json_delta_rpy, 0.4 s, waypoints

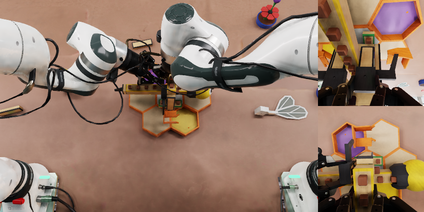R 337 -17 194, 1 1 -100, -5 -100 -1, 32. L 368 32 167, -4 -71 -71, 100 -5 0, 38. Camera -89 19 1042, 36 1 -93, 0 -100 -2

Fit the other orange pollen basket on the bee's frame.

{"right": {"position": {"x": -0.6, "y": 0.1, "z": 0.3}, "rotation": {"roll": -0.1, "pitch": 0.2, "yaw": -0.2}, "grip": 0.00}, "left": {"position": {"x": 0.9, "y": -3.0, "z": -1.1}, "rotation": {"roll": 0.5, "pitch": 0.0, "yaw": -0.1}, "grip": 0.00}}
